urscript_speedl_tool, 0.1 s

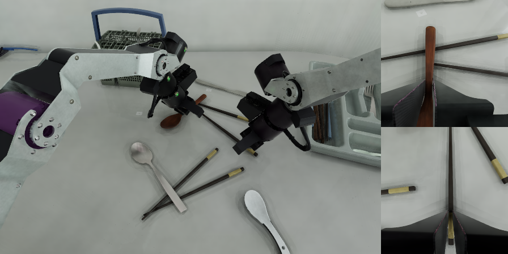R 136 452 381, -24 93 28, 76 0 65, 6. L -17 452 507, 32 88 36, 74 0 -67, 7. Camera 467, 0 72 70, 100 0 0

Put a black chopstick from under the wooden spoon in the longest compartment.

speedl(in_tool([-0.069, 0.011, -0.155, -0.02, -0.02, 0.05]), a=5) # right
rq_move(255) # right
speedl(in_tool([0.000, 0.000, 0.000, 0.00, 0.00, 0.00]), a=5) # left
rq_move(255) # left
